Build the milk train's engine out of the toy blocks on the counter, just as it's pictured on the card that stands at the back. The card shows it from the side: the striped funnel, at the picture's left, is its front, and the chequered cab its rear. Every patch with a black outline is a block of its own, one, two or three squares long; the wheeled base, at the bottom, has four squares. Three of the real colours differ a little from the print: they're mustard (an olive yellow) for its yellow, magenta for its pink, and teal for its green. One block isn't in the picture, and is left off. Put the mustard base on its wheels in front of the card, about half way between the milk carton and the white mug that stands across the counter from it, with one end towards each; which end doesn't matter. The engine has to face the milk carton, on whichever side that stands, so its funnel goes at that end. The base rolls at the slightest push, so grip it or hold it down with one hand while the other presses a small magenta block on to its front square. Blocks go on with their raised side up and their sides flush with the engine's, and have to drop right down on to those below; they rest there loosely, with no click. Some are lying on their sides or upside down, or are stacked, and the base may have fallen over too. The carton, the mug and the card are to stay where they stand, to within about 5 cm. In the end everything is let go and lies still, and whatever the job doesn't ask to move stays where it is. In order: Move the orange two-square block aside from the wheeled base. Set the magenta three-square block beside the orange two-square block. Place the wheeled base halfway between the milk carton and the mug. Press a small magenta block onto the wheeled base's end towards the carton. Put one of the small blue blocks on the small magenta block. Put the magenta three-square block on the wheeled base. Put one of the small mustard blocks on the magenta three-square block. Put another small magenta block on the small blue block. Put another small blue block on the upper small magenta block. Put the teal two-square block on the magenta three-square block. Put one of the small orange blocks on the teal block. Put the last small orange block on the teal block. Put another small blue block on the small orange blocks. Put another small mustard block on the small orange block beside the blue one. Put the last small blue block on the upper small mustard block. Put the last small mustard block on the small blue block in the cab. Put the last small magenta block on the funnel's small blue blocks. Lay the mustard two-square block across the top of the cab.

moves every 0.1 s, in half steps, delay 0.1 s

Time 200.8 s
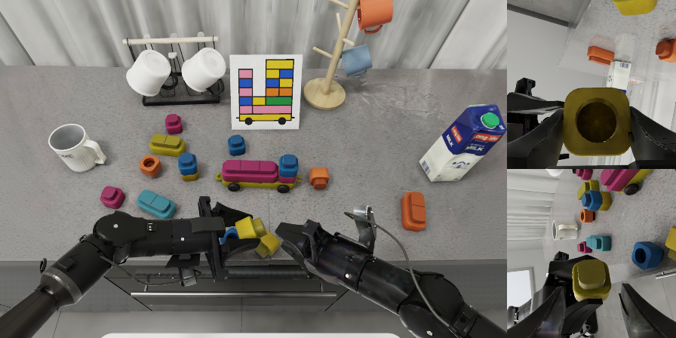C557 R515630301428541556539591483047 L503636305592535518472524593041

L507502496491502494490
L505500497495502497490
hold
hold
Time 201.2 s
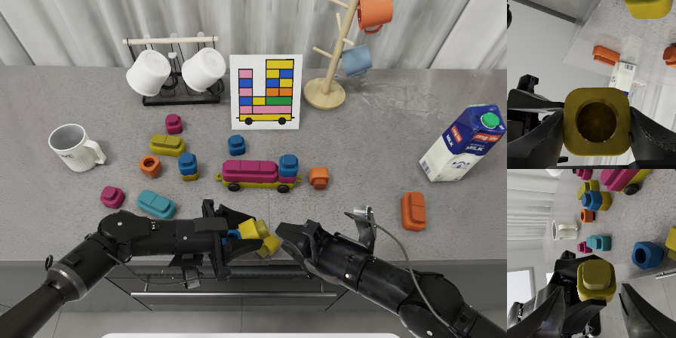C557 R515630301428541556539591483047 L503637305593534516474529592041

hold
hold
hold
R485500511503500505491
R470500523504502509491
